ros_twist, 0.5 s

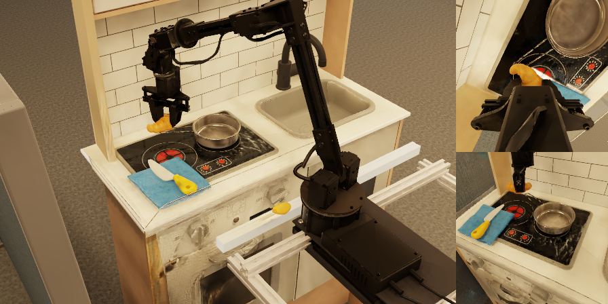R 357 102 79, 0 0 -100, -84 -54 0, 29. Camera -472 493 641, 69 -44 -58, -54 -84 0

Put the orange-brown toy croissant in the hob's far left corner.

twist: {linear: {x: 0.020, y: 0.053, z: -0.059}, angular: {x: 0.01, y: 0.02, z: 0.11}}
gripper: {position: 0.000}
